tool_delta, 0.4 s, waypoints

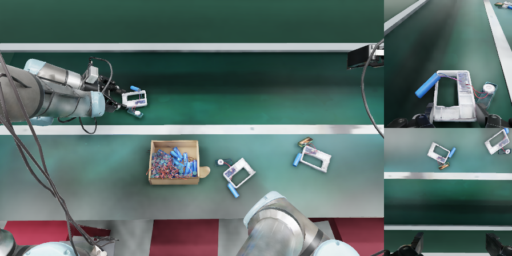R 367 434 376, 0 87 49, -100 0 0, 87. L -251 848 567, 73 68 12, 18 -2 -98, 63. Camera 869, 0 88 47, 100 0 0

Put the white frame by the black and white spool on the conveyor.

L495500504500500500487
